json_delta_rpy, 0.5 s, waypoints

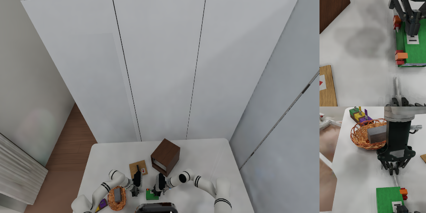R 305 32 61, 1 62 -78, 100 -2 0, 0. L 321 149 13, 1 -25 -97, -100 -2 0, 9. Camera -48 -35 1271, 69 -1 -72, -4 -100 -3

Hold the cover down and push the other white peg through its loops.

{"right": {"position": {"x": -0.9, "y": -1.4, "z": -2.1}, "rotation": {"roll": -0.3, "pitch": 0.1, "yaw": 0.2}}, "left": {"position": {"x": 1.3, "y": 1.6, "z": 29.8}, "rotation": {"roll": 0.2, "pitch": -0.1, "yaw": -2.1}, "grip": 0.00}}
